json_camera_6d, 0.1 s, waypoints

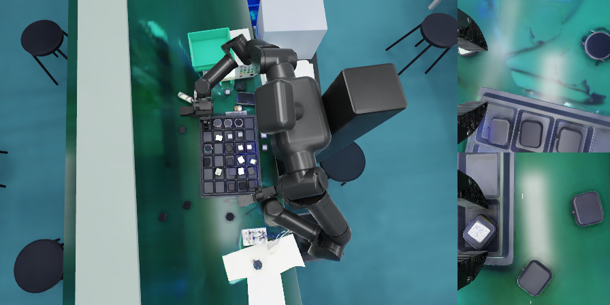R -130 -174 1544, -1 24 97, -4 -97 24, 56. L 164 245 1394, -1 25 97, -26 -94 24, 66. Camera 1483, 1 -24 -97
{"right": {"position": [-0.130, -0.174, 1.544], "rotation": [-0.999, 0.039, -0.022, -0.043, -0.969, 0.242], "gripper": 0.056}, "left": {"position": [0.164, 0.245, 1.394], "rotation": [-0.967, 0.247, -0.070, -0.256, -0.936, 0.242], "gripper": 0.066}}

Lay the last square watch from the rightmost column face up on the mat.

{"right": {"position": [-0.128, -0.168, 1.543], "rotation": [-0.999, 0.040, -0.018, -0.044, -0.968, 0.248], "gripper": 0.049}, "left": {"position": [0.164, 0.245, 1.394], "rotation": [-0.965, 0.251, -0.071, -0.261, -0.936, 0.236], "gripper": 0.066}}
